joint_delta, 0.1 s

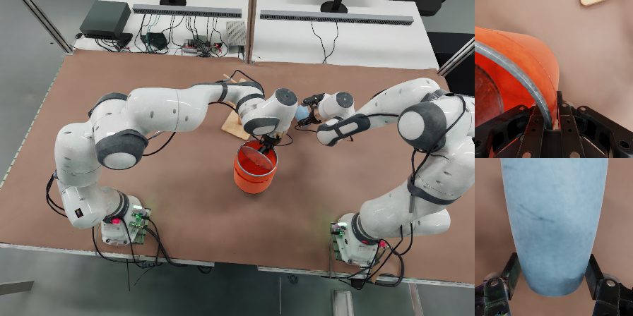R joints 2 21 13 -139 -23 178 12, 526 -326 53, 27 14 -95, 43 -90 -1, 62. L joints -55 31 -15 -86 7 114 -124, 272 -108 205, -5 2 -100, 80 -60 -5, 8. Camera -160 -3 1097, 40 3 -92, 8 -100 1

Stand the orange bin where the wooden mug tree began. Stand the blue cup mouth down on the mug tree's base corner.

R462463537480512470481459 L500474500495499479494492
